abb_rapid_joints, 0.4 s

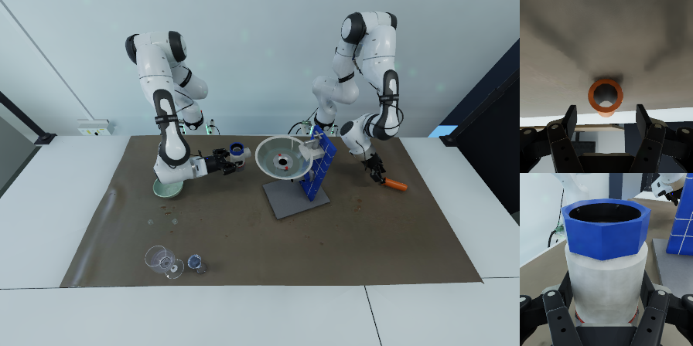R joints -6 18 12 -121 66 89 -141, 422 -109 142, -45 87 -20, 89 46 0, 66. L joints -36 -5 41 -149 90 138 46, 467 601 48, 30 69 -65, -92 39 -1, 69. Camera 1044 -33 878, -59 3 -81, 2 100 2
T_ROB_R: MoveAbsJ [-6.3,17.6,12.3,-121.5,65.5,88.6,-140.9], vmax, fine, tool0;
T_ROB_R: g_MoveTo 66.4;
T_ROB_L: MoveAbsJ [-35.5,-5.4,40.8,-149.3,90.0,138.4,46.2], vmax, fine, tool0;
T_ROB_L: g_MoveTo 68.7;

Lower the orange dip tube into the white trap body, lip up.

T_ROB_R: MoveAbsJ [-6.3,17.6,12.3,-121.5,65.5,88.6,-140.8], vmax, fine, tool0;
T_ROB_R: g_MoveTo 26.4;
T_ROB_L: MoveAbsJ [-35.2,1.0,41.7,-146.8,91.5,141.7,43.0], vmax, fine, tool0;
T_ROB_L: g_MoveTo 68.4;
